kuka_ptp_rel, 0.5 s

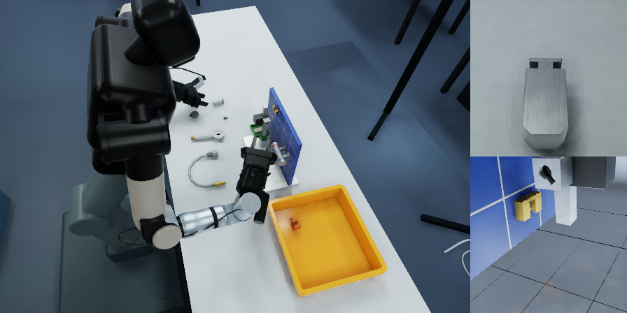R joints -14 -21 3 -92 -127 56 -15, 354 -82 248, 48 86 14, -88 48 3, 36. L joints -16 74 -76 -101 -65 57 -58, 229 384 43, 82 3 -57, 4 -100 0, 44. Camera 92 -727 1114, 15 57 -81, 97 -26 0

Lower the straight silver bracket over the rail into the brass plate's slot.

R: GRIP(36.5)
L: PTP_REL {A1 -5.12, A2 -3.26, A3 1.54, A4 6.32, A5 3.08, A6 -5.77, A7 0.25}
L: GRIP(44.4)
